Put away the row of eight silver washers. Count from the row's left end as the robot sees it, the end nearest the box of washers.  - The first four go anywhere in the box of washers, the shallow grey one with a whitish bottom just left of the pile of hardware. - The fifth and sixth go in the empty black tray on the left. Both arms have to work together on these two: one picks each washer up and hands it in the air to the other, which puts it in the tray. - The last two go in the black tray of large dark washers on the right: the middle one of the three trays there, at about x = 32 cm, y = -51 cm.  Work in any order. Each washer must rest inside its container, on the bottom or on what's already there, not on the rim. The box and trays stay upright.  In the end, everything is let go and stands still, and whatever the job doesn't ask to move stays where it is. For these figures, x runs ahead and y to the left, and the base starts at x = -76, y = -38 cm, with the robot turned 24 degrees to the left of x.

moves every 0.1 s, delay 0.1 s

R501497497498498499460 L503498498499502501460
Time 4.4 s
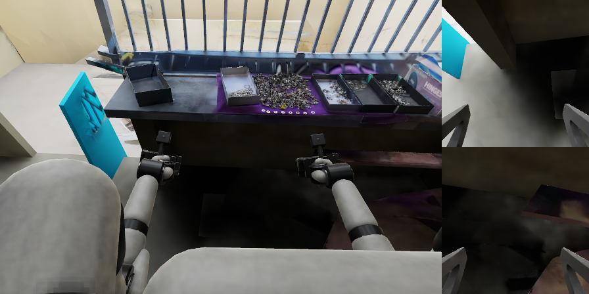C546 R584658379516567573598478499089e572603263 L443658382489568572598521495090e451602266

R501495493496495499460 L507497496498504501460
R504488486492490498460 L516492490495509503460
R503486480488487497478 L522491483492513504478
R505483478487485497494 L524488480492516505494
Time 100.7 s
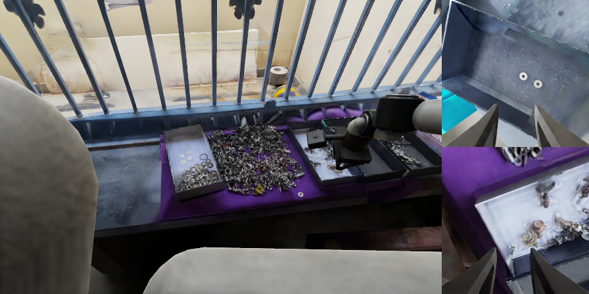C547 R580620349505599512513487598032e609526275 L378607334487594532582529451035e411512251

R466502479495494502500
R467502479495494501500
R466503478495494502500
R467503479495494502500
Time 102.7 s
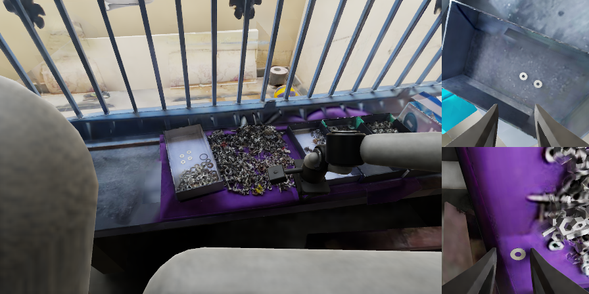C547 R555637334500600500498500600032e604539283 L378607334487594532582529451035e411512251

hold
hold
hold
R499501501501499500477
R499501501501499500477
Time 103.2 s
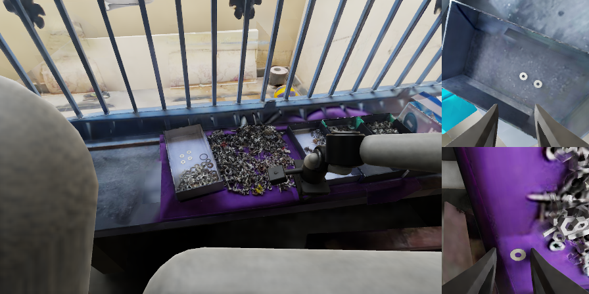C547 R555637334500600500499500600026e604539283 L378607334487594532582529450035e411512251

R500501501501500500489
R500501498
R501501498
R501501498
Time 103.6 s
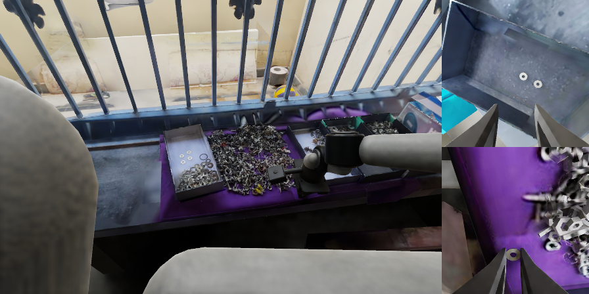C547 R555637334501600502498498600013e604539283 L378607334487594532582529451035e411512251

R501489498500502499505
R500477499502504499500
R505461504504506499500
R517452511506509498500
R529464517507509497500
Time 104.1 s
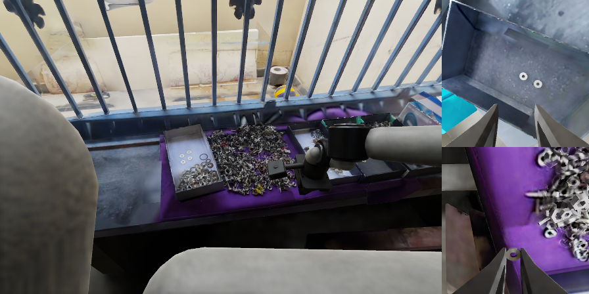C547 R553631333501600502502498600013e605536282 L378607334487594532582529451035e411512251

R534483518506507498500
R536495514503507498500
R537498514503507498500
R534497517504506499500
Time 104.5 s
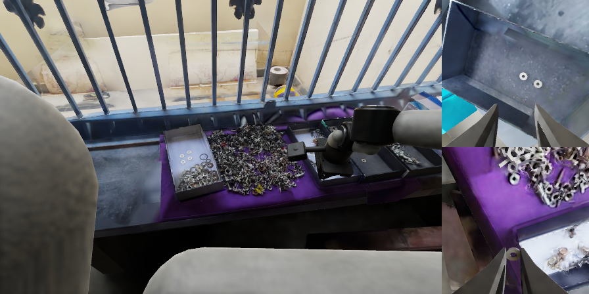C547 R568621341505599511513488598013e608529276 L378607334487594532582529451035e411512251

R535499515504507499500
R522499508502505499500
R521500508502504499500
R527499513503505499500
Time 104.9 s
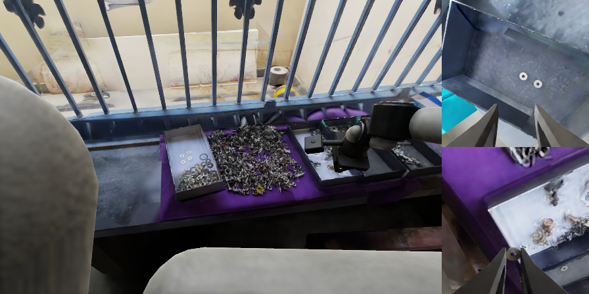C547 R579621346508598515520483597013e610528274 L378607334487594532582529451035e411512251

R536498517504507499500
R524498509502505499500
R521500508502504499500
R526500512503505500500
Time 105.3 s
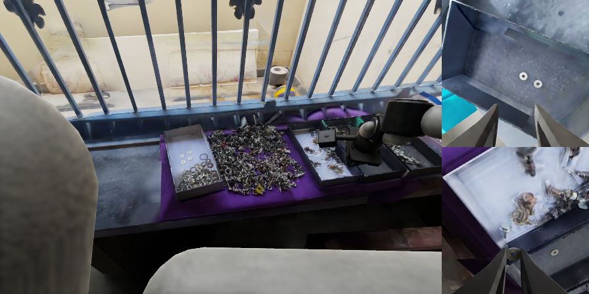C547 R589621350511598518526479594013e611528273 L378607334487594532582529451035e411512251

R535499517504507499500
R522498509502504499500
R520501508502504499500
R525502513503505500500
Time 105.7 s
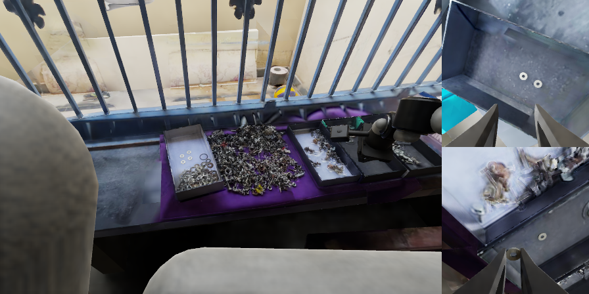C547 R600621355514597521532475592013e611529272 L378607334487594532582529451035e411512251

R534503516504507499500
R518502509503504500500
R510510504
R507516505
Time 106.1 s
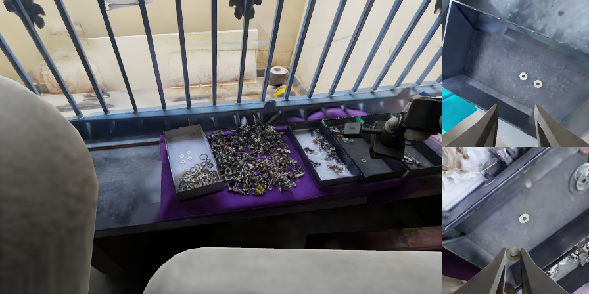C547 R611622359517595525537470588013e612531273 L378607334487594532582529451035e411512251

R511517505500501499500
R507513505501501499500
R503508507
R503504506
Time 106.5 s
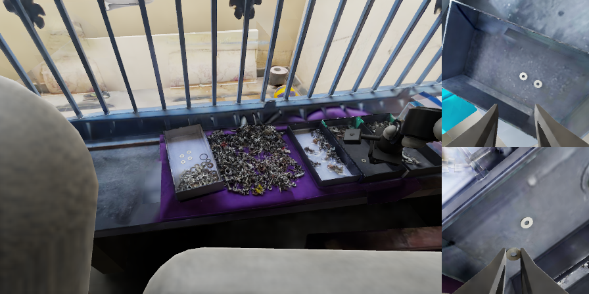C547 R614629360518595524539471587013e611535275 L378607334487594532582529451035e411512251

R502504504
R500505504
R499505503
R499505503
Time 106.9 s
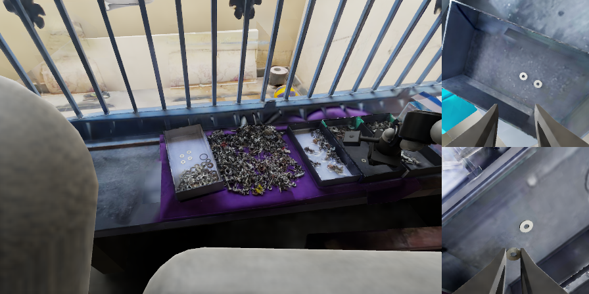C547 R615631360518595524539470587013e611537275 L378607334487594532582529451035e411512251

R500505504
R500503504
R500500503501500500514
R499498503501500500509
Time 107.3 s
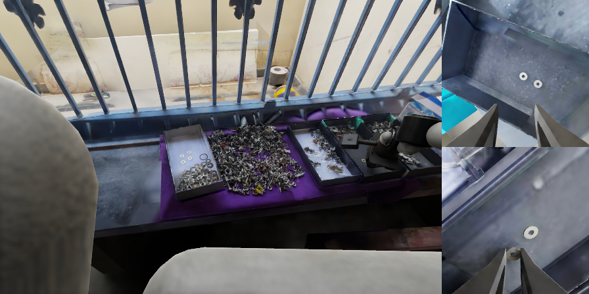C547 R615634360518595524539471587015e611539276 L378607334487594532582529451035e411512251

R500497503501500500505
R500497503
R500497503
R500498502
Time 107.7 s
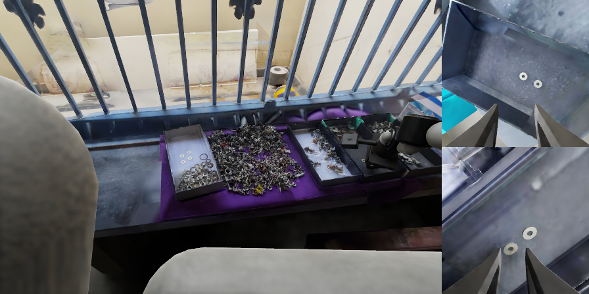C547 R615634361518595525539470587023e611539276 L378607334487594532582529451035e411512251

R499499501
R499499501
R500499501
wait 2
R500491501
R500483501
R499469500
R502460497
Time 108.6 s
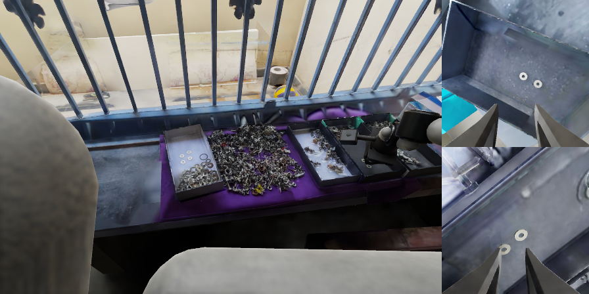C547 R613629363516595527538468587023e611537276 L378607334487594532582529451035e411512251

R505464496
R503474495
R501490493
R500501493
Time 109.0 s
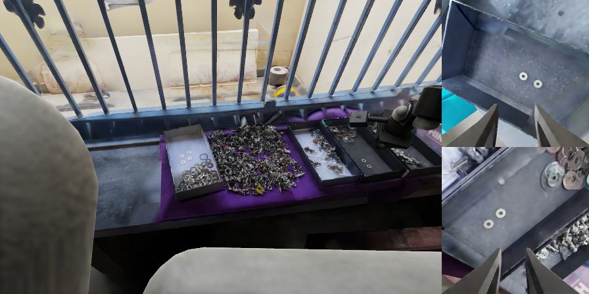C547 R614616364517594529537467586023e612529273 L378607334487594532582529451035e411512251

R501504493
R500505493497501501500
R500505493
R500505493
R501503495
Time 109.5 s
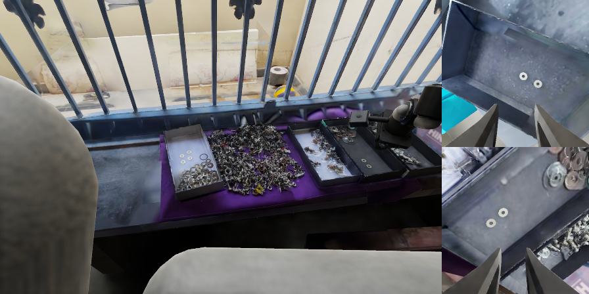C547 R614615364517595528538468587023e612529272 L378607334487594532582529451035e411512251

R501501497
R501501498
hold
hold
